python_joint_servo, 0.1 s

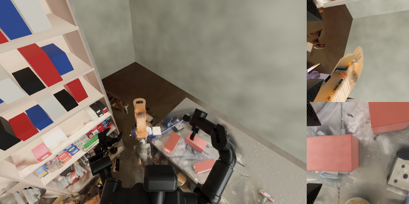R joints 54 -151 -39 -80 -72 60 47, 509 -317 112, -7 -12 -99, 82 -58 1, 103. L joints -2 8 31 -147 -9 69 -53, 477 350 206, 93 -22 -29, -23 -97 0, 103. Camera -62 17 1206, 65 4 -76, 7 -100 1
right.servo_j([0.945, -2.640, -0.675, -1.404, -1.255, 1.046, 0.825])
right.gripper.move(0.103)
left.servo_j([-0.043, 0.134, 0.532, -2.558, -0.163, 1.199, -0.925])
left.gripper.move(0.103)

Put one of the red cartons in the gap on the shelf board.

right.servo_j([1.012, -2.613, -0.683, -1.404, -1.269, 1.024, 0.757])
